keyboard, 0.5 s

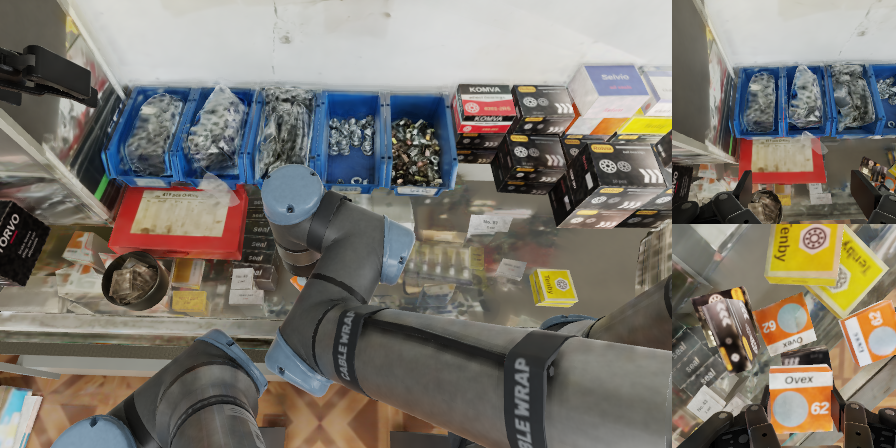R -55 683 246, 0 100 -1, 68 -1 -73, 52. L -321 302 329, 4 87 48, 100 -1 -7, 88. Camera 734, -1 88 48, 100 1 0

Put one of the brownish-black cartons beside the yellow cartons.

R> a1 r20 x41
